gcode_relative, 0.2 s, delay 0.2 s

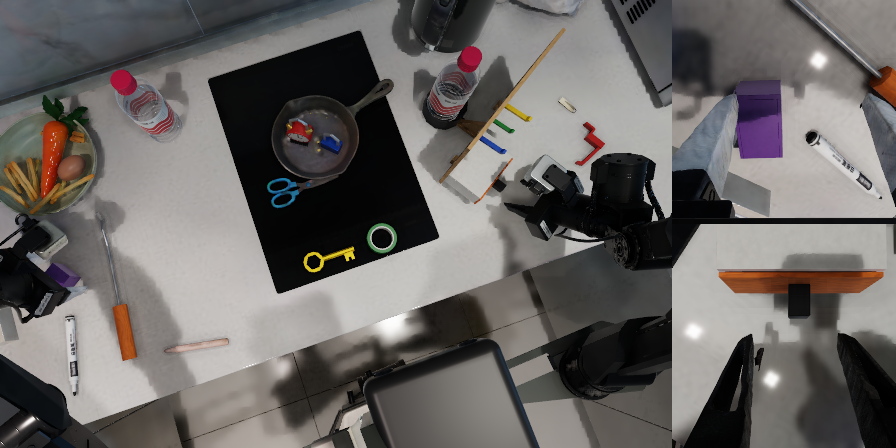R 280 -335 77, 57 32 -76, 48 -88 0, 42. L 441 419 92, 12 -21 -97, -86 -51 1, 69. Camera 230 24 906, 15 -6 -99, -38 -93 0

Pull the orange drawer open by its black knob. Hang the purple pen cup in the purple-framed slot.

T1 G91 G1 X0.0 Y0.0 Z0.0 A0.0 B0.0 C0.0 S41.9
T2 G91 G1 X0.9 Y5.7 Z-0.5 A0.6 B0.2 C-0.1 S69.9
